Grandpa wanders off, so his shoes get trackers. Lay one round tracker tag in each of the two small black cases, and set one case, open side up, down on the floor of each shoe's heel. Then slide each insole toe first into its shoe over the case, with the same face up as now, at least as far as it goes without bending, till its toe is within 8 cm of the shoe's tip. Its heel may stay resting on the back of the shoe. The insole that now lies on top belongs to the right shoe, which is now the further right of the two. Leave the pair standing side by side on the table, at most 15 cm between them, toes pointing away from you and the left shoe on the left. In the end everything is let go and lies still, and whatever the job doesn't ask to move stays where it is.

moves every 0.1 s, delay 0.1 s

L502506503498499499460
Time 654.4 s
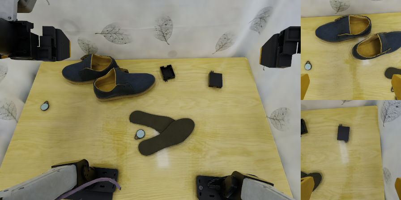C566 R570565301505588547600499491094 L433563312503587549600500493094

L503512506497497497460
L505519513496491494460
L507523520496485490474
L509530528495476486487
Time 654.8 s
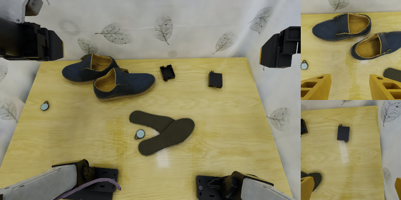C566 R570565301505588547600499491094 L434567315504588547600497497037

L510535534494469483500
L510540537493464481500
L510541537493461480500
L510537538494459480500
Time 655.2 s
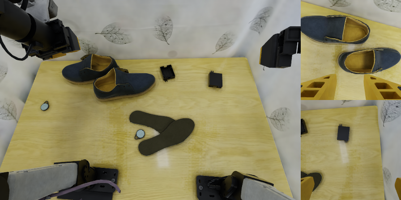C566 R570565301505588547600499491094 L438581329506591542594480529030

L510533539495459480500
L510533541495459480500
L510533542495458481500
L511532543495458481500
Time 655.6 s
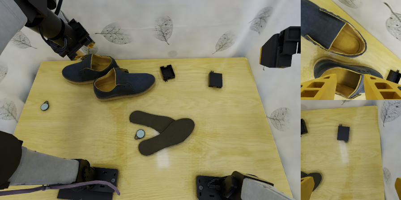C566 R570565301505588547600499491094 L441593340507593537575470560030

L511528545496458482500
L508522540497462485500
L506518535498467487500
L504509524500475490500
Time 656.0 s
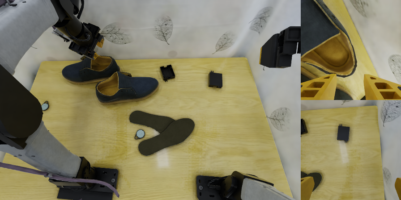C566 R570565301505588547600499491094 L443607352508595531538468587030

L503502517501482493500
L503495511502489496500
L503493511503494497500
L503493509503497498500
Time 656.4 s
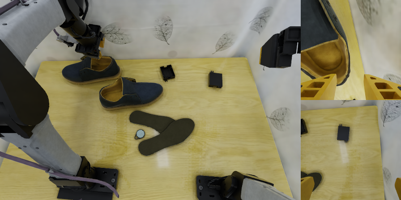C566 R570565301505588547600499491094 L443609354508595531524468592030

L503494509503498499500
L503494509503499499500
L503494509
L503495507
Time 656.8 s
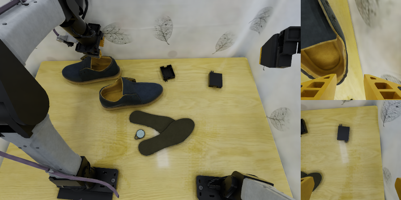C566 R570565301505588547600499491094 L444609355508594532522467592030

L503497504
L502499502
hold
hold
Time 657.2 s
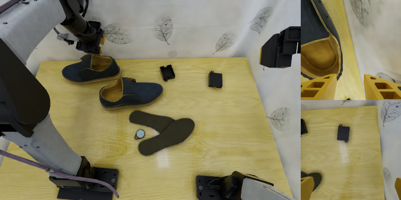C566 R570565301505588547600499491094 L444608357508594533522466591030

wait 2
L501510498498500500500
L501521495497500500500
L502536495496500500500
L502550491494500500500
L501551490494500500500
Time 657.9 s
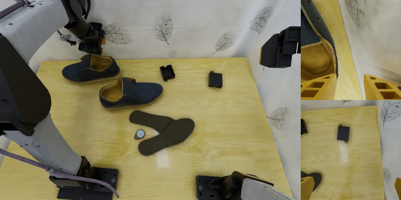C566 R570565301505588547600499491094 L445612359509593536522463590030

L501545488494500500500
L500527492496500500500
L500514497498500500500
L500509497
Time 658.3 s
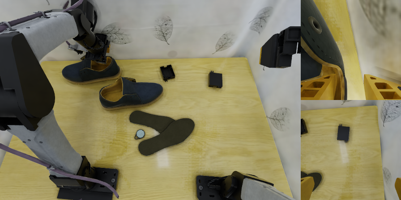C566 R570565301505588547600499491094 L445622359509594534522465591030

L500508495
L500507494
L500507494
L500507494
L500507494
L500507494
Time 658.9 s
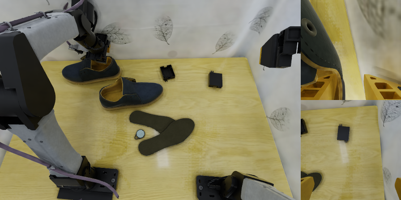C566 R570565301505588547600499491094 L445623359509594534522465591030

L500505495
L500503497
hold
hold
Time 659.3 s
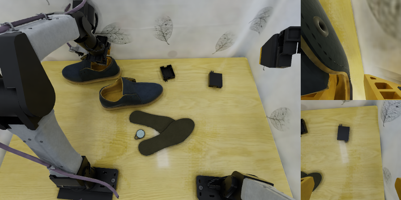C566 R570565301505588547600499491094 L445625358509594533522466592030

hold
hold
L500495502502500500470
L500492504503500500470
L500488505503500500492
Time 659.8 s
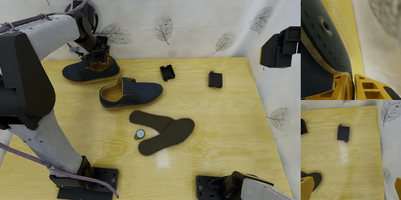C566 R570565301505588547600499491094 L445625358508594533521466592007

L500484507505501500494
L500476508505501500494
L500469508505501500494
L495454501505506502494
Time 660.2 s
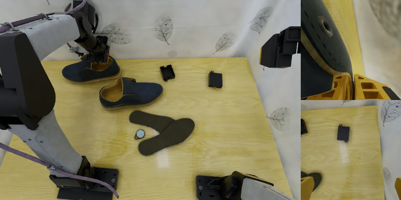C566 R570565301505588547600499491094 L445624357508595531521468592007

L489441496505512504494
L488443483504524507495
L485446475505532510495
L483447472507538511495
